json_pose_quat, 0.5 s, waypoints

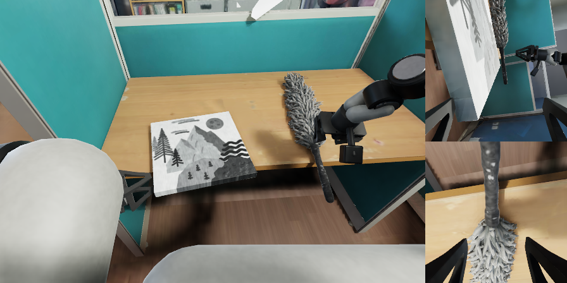R 485 -263 102, 27 -1 -96, 8 100 1, 59. L 373 236 50, 46 -89 -6, -17 -15 97, 90. Base. Camera 65 61 534, 69 0 -72, 0 -100 0
{"right": {"position": [0.485, -0.263, 0.102], "rotation": [0.136, 0.041, 0.990, -0.002], "gripper": 0.059}, "left": {"position": [0.373, 0.236, 0.050], "rotation": [0.645, 0.722, 0.093, 0.232], "gripper": 0.090}, "base": [0.000, 0.000, 0.000]}

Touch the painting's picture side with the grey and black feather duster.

{"right": {"position": [0.484, -0.263, 0.101], "rotation": [0.134, 0.040, 0.990, -0.002], "gripper": 0.060}, "left": {"position": [0.376, 0.233, 0.034], "rotation": [0.664, 0.698, 0.139, 0.229]}}
